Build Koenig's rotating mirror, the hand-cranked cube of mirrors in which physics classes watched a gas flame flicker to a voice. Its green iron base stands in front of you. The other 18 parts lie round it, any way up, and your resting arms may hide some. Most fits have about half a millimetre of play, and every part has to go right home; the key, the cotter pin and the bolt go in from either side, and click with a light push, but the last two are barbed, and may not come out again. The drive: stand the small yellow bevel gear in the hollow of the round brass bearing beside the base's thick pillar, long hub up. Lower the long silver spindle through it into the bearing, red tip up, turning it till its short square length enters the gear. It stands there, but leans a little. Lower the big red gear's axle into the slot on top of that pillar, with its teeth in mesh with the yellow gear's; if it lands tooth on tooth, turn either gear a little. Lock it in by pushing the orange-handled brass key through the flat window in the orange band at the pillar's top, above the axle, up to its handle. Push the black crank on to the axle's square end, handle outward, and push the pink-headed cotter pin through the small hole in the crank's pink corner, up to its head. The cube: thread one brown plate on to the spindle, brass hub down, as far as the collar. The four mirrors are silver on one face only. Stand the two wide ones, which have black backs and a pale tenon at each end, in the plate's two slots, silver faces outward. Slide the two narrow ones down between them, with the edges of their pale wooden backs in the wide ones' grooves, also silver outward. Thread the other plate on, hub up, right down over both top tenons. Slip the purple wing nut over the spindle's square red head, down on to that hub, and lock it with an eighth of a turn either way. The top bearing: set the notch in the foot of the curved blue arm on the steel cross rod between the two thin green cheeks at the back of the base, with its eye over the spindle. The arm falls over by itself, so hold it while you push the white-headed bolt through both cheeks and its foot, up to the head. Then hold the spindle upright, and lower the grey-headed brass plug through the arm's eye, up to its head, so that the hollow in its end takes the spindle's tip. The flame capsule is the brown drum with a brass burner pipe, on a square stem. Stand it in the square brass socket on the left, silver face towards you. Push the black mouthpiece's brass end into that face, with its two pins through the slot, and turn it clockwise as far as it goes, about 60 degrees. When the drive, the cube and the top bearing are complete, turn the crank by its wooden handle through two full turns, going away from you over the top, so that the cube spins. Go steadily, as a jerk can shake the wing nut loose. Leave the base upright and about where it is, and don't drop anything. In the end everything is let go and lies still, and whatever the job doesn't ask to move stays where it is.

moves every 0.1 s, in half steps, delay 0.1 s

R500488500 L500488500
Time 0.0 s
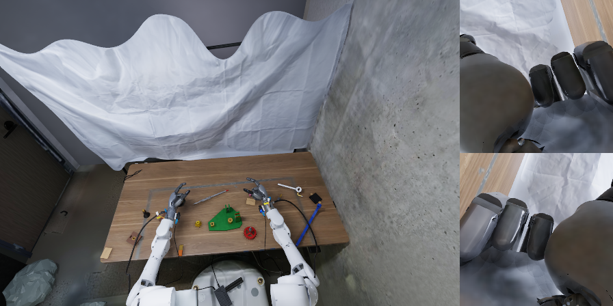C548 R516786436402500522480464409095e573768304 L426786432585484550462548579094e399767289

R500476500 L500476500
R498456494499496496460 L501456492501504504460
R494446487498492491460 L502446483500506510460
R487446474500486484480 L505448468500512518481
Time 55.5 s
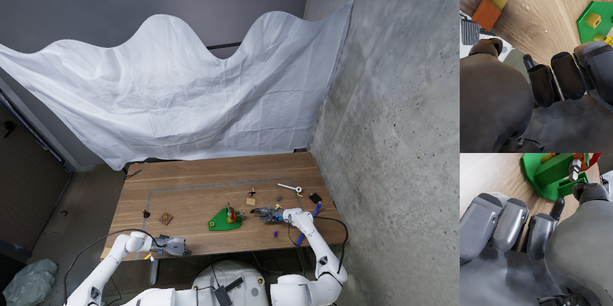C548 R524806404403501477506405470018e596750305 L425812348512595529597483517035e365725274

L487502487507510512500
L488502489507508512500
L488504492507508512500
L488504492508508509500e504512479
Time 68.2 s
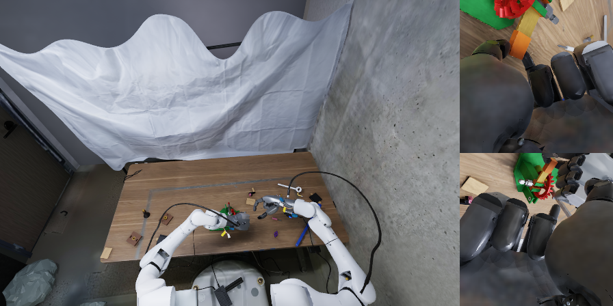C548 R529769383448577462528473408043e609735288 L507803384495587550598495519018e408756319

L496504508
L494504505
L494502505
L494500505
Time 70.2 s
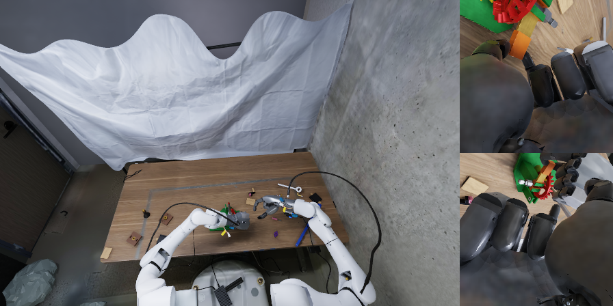C548 R529769383448577462528473408043e609735288 L507803385495587550598495519018e408756320

L500500500
hold
hold
hold
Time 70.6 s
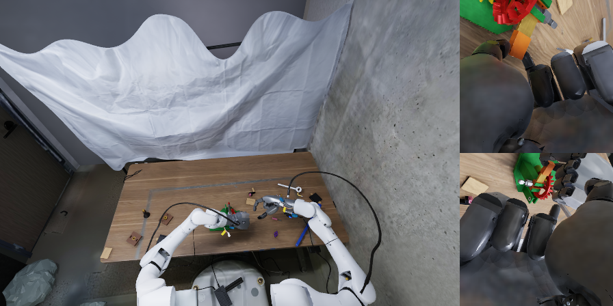C548 R529769383448577462528473408043e609735288 L507803385495586550598495519018e408756320

L500500503
L499500506
L498500510
L500500500
L500500500
hold
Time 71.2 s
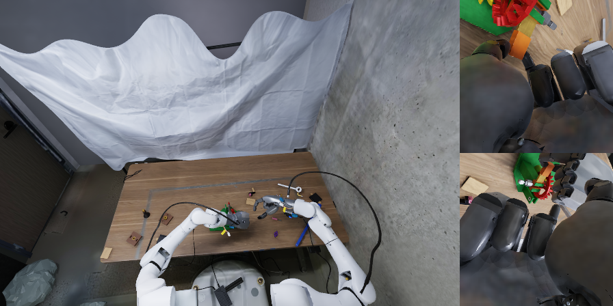C548 R529769383448577462528473408043e609735288 L507803386495586550598495519018e408756320

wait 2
L502500496
L502500493
L504500492
L505500491500496500490
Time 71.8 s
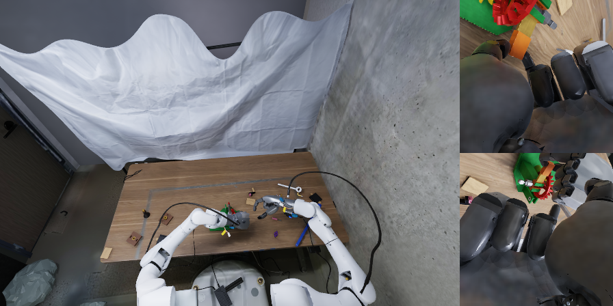C548 R529769383448577462528473408043e609735288 L507803385494586550598495519018e409756320

L504500492
L502500493
hold
hold
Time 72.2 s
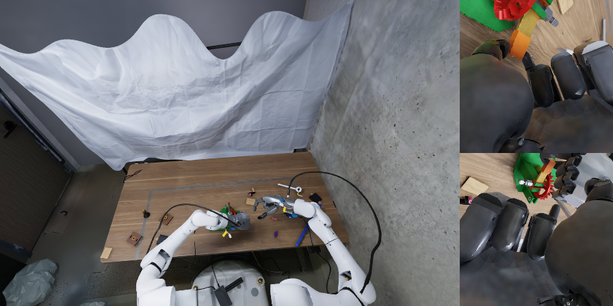C548 R529769383448577462528473408043e609735288 L508803384494586550598495521018e409757319

hold
L500500503
L498500507
L497500513
L500500500
L500500500
hold
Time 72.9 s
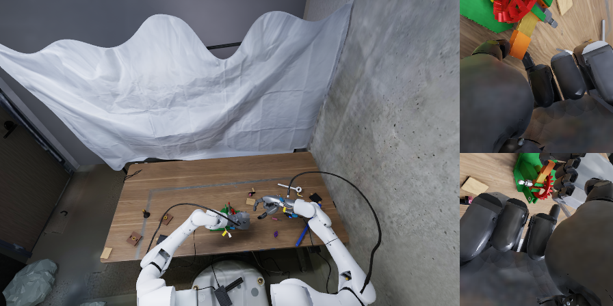C548 R529769383448577462528473408043e609735288 L507803385494586550598495521018e409757319

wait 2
L500500503
L499500506
L496500511
L497500515499500498490
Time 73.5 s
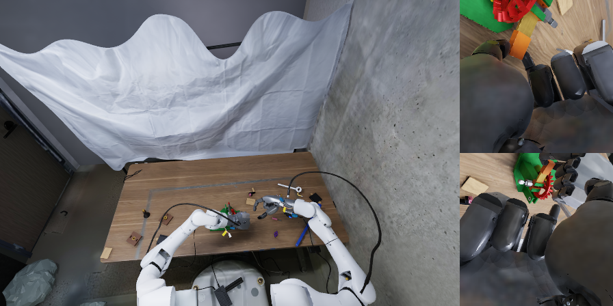C548 R529769383448577462528473408043e609735288 L507803385494586550598495521018e409757319

L500500500
L500500500
hold
hold
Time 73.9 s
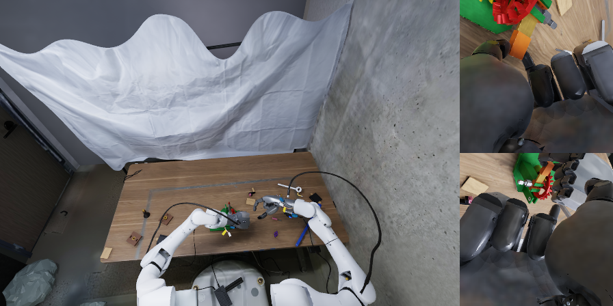C548 R529769383448577462528473408043e609735288 L507803386494587549598494521018e409756320

hold
L500500497
L501500494
L501500492
L502500490
L501500494
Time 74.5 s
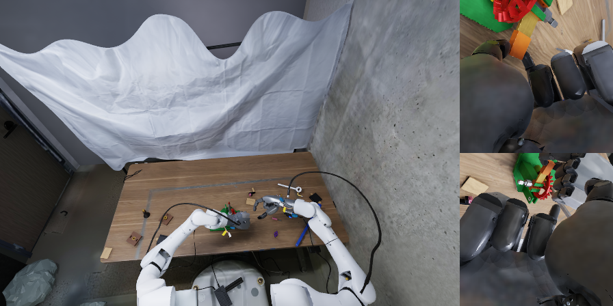C548 R529769383448577462528473408043e609735288 L508803385494587550598494521018e409757319

hold
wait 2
L500502503
L499502506
L496502511
